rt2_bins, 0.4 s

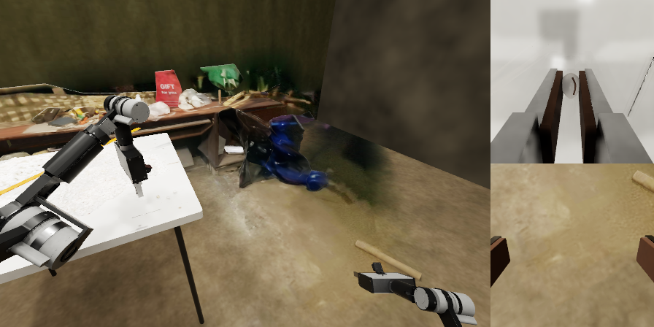R 700 -457 -291, 73 2 -69, 3 -100 -1, 74. L 749 362 49, 0 0 -100, -77 -64 -1, 9. Base. Camera 125 0 517, 87 1 -49, 2 -100 0

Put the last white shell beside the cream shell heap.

0 128 128 128 128 128 128 0 110 158 134 128 129 122 243 128 128 127
